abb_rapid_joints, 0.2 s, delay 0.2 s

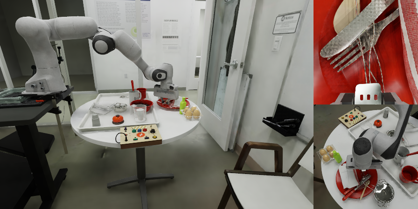R joints -2 86 15 -51 -24 131 13, 722 73 32, -5 -5 -100, 75 -66 0, 28. Camera 441 -1025 441, 18 92 -35, 98 -19 0
MoveAbsJ [-2.5,85.7,15.2,-51.0,-24.4,131.0,12.7], vmax, fine, tool0;
g_MoveTo 27.9;

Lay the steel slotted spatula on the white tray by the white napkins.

MoveAbsJ [-4.9,71.1,12.8,-75.6,-27.9,136.5,17.2], vmax, fine, tool0;
g_MoveTo 0.0;
